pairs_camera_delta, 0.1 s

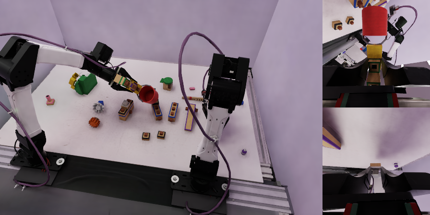R 223 94 858, 2 86 51, 99 -7 8, 30. L -116 -85 840, 89 45 9, 45 -89 0, 39. Camera 727, 0 -70 -71

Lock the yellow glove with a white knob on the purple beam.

R: position x=-27 y=-38 z=+6 rotation rx=+12.7 ry=+3.1 rz=+5.3 grip=-11 | L: position x=+0 y=+0 z=+0 rotation rx=-0.1 ry=-0.1 rz=+0.0 grip=-12
